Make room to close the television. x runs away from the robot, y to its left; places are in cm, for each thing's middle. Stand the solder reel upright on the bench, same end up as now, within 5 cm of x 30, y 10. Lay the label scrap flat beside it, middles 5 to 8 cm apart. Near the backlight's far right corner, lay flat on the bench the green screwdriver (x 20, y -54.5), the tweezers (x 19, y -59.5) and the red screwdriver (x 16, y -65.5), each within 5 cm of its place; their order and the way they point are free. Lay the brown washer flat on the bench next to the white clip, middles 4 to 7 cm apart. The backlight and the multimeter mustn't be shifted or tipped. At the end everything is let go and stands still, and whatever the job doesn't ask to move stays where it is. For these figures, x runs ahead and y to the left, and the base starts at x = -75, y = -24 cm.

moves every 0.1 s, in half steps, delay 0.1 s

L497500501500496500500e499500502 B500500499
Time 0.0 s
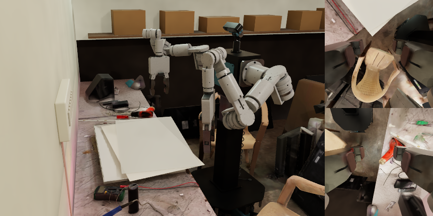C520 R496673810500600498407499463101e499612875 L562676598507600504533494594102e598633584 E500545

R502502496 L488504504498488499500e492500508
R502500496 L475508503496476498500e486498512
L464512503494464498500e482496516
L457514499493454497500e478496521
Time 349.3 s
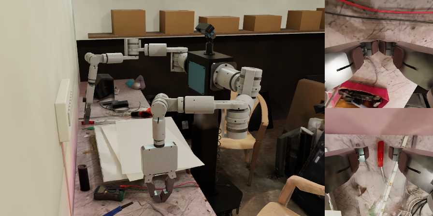C520 R363709761479598495478500597073e446601821 L499718541501600500597499524015e579608545 E500545

R501480503
R504482502
R508476501
R508472501
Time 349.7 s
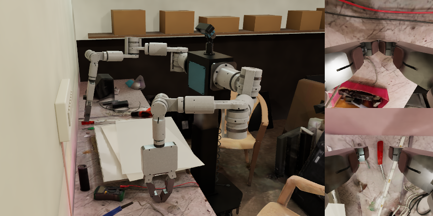C520 R364706761479598495478500598073e446599822 L499718541501600500597499524015e579608545 E500545

R507472503
R507474503
R508472501
R508472501
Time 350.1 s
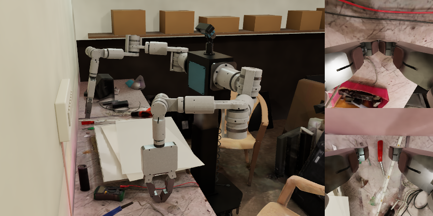C520 R366699762479598495478500598073e447596824 L499718541501600500597499524015e579608545 E500545

R502484501
R500494500
hold
hold
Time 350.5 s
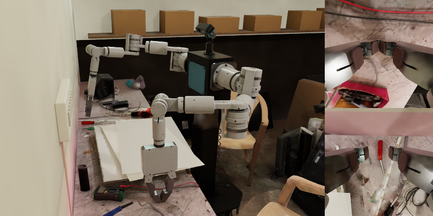C520 R366696762479598495478500598073e447594825 L499718541501600500597499524015e579608545 E500545

hold
R500500500502500501531
R500500500500500500531
R500500500500500500510
hold
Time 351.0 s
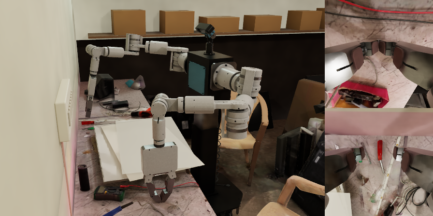C520 R366696762479598495478500598101e447594825 L499718541501600500597499524015e579608545 E500545

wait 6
R510498497499500497500e500500504
R538494487498498495500e502500512
R570488477497496492500e502500522
R602480472496492488500e502500531
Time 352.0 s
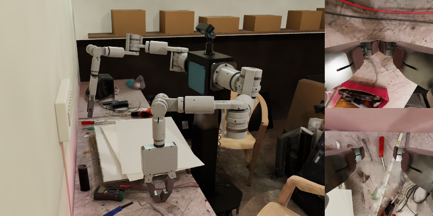C520 R372696760482598495477501597101e447594826 L499718541501600500597499524015e579608545 E500545

R624474477497490486500e505500536
R636468491499492487500e507500542
R645464505501490487500e507500546
R638466522505488489500e508500544
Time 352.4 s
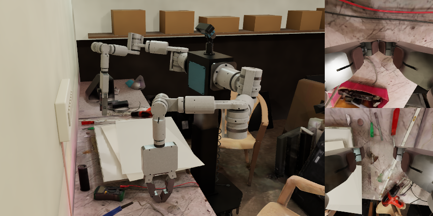C520 R400690756493599493471505596101e448594834 L500718541501600500597499525015e579608545 E500545

R629470540507490492500e509500541
R611474545509492495500e509500541
R591478548508492497500e508500533
R567484542505494498500e508502527
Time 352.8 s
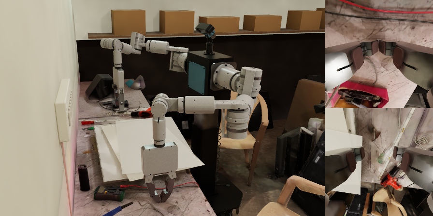C520 R427684764499600498465502594101e450594842 L500718541501600500597499525015e579608545 E500545

R537492526504496500500e506500518
R511496509e502500505
hold
hold
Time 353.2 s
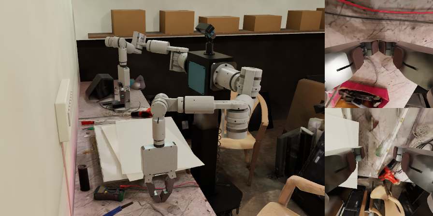C520 R434682769500600500463500593101e451594845 L499718541501600500597499524015e579608545 E500545

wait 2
B505500501
B510500501
B515500500
B518500500
B519500500
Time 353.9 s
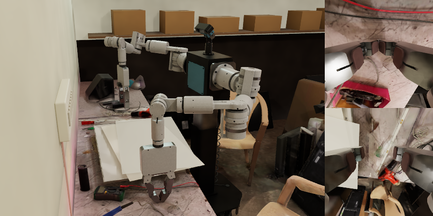C520 R432682768500600500463500593101e449594844 L498718540501600500597499524015e578608544 E500545

B519500500
B519500500
B520500500
B520500500
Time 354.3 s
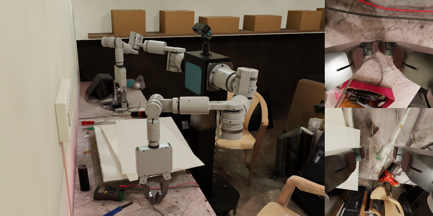C520 R428682767500600500463500593101e445594842 L493718538501600500597499524015e573608542 E500545

B520500500
B520500500
B519500500
B519500500
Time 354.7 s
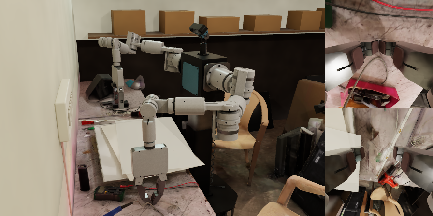C520 R423682765500600500463500593101e440594841 L489718536501600500597499524015e568608540 E500545

B519500500
B520500500
B520500500
B520500500
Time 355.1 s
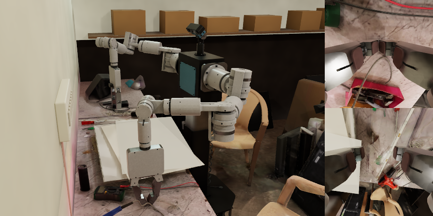C520 R419682763500600500463500593101e436594839 L484718535501600500597499524015e564608538 E500545

B520500500
B520500500
B519500500
B519500500
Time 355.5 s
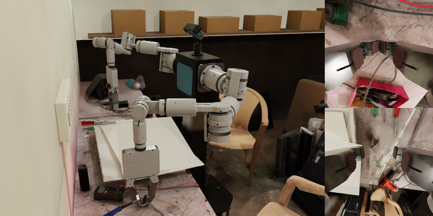C520 R415682761500600500463500593101e432594837 L480718533501600500597499524015e560608537 E500545

B519500500
B520500500
B520500500
B520500500
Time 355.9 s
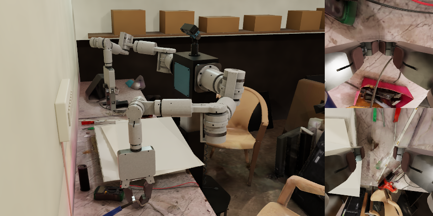C520 R410682759500600500463500593101e427594835 L476718531501600500597499524015e555608535 E500545

B520500500
B520500500
B515500500
B510500500
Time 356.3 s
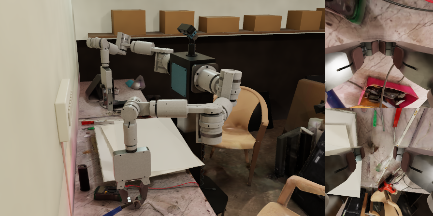C520 R405682757500600500463500593101e422594833 L471718529501600500597499524015e551608533 E500545

B505500500
hold
hold
hold
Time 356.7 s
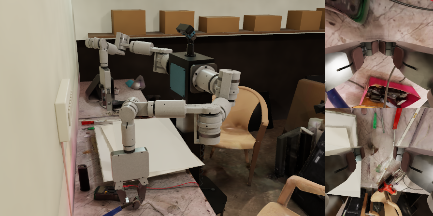C520 R404682757500600500463500593101e421594832 L469718528501600500597499524015e549607532 E500545

hold
L500486500
L499474502
L497472501
L498480499
L498480499
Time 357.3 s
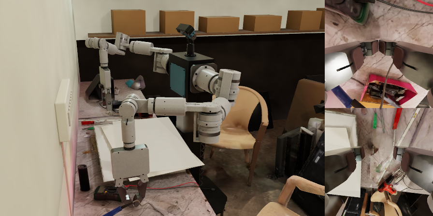C520 R404682757500600500463500593101e421594832 L470714528501600500597499525015e549606532 E500545

L500474500
L498476499
L498490499
hold
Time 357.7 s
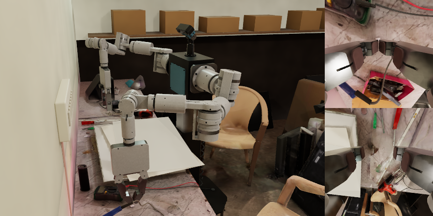C520 R404682757500600500463500593101e421594832 L469710528501600500597499525015e549604532 E500545

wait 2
L501498498e503498499
L502498494499494502500e508496497
L503496488498484504500e516496493
L505494483496478505500e521492491
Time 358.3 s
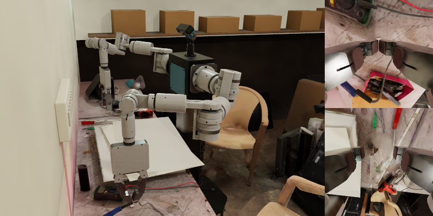C520 R404682757500600500463500593101e421594832 L469709528500600500596500528015e550604532 E500545

L506494481496472505500e527490492
L508494480497466507500e532490489
L509492478496462509500e542488487
L513494479498460510500e544490488
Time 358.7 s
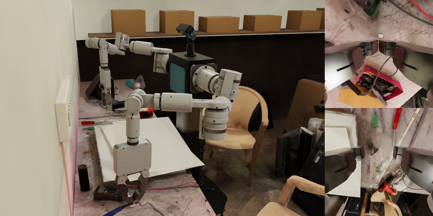C520 R404682757500600500463500593101e421594833 L470708524495600497587506549015e556602530 E500545

L513496484500458511500e548490489
L514496486502456512500e548492489
L514498493504454512500e551494491
L515500500506454511500e551496493
